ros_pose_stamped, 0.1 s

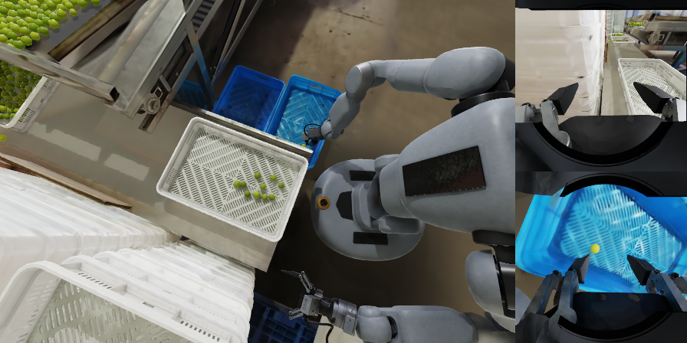R 200 -420 -250, 21 -22 -95, 15 -96 25, 69. L 409 322 279, 92 -26 -29, -27 -96 1, 98. Camera 479 141 1103, 2 -24 -97, -100 -5 0
right_pose: {position: {x: 0.1999, y: -0.4202, z: -0.2504}, orientation: {x: 0.984, y: 0.085, z: 0.094, w: 0.121}}
right_gripper: {position: 0.0689}
left_pose: {position: {x: 0.4092, y: 0.3225, z: 0.2791}, orientation: {x: 0.796, y: -0.107, z: 0.589, w: 0.086}}
left_gripper: {position: 0.0984}

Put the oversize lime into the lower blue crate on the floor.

right_pose: {position: {x: 0.1971, y: -0.4075, z: -0.2177}, orientation: {x: 0.986, y: 0.086, z: 0.094, w: 0.111}}
right_gripper: {position: 0.0703}
